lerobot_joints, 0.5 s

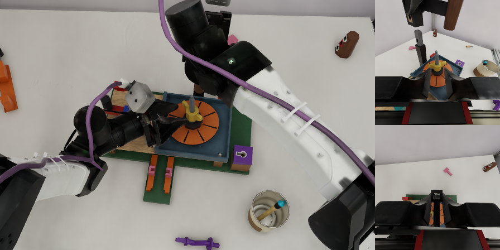R joints 40 116 117 -39 40 27, 474 -43 249, 86 -10 -50, -12 -99 -1, 28. L joints -27 106 41 65 34 -7, 373 10 141, 49 -87 1, -86 -49 12, 36. Camera -12 22 863, 44 -4 -90, -1 -100 4
{"right_j1.pos": 39.6, "right_j2.pos": 116.3, "right_j3.pos": 116.9, "right_j4.pos": -39.1, "right_j5.pos": 39.5, "right_j6.pos": 26.7, "right_grip.pos": 31, "left_j1.pos": -26.6, "left_j2.pos": 105.6, "left_j3.pos": 41.4, "left_j4.pos": 65.3, "left_j5.pos": 34.0, "left_j6.pos": -7.0, "left_grip.pos": 40}

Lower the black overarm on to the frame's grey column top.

{"right_j1.pos": 39.6, "right_j2.pos": 116.3, "right_j3.pos": 116.9, "right_j4.pos": -39.2, "right_j5.pos": 39.5, "right_j6.pos": 26.7, "right_grip.pos": 0, "left_j1.pos": -29.2, "left_j2.pos": 109.0, "left_j3.pos": 47.3, "left_j4.pos": 62.7, "left_j5.pos": 30.9, "left_j6.pos": -7.2, "left_grip.pos": 40}
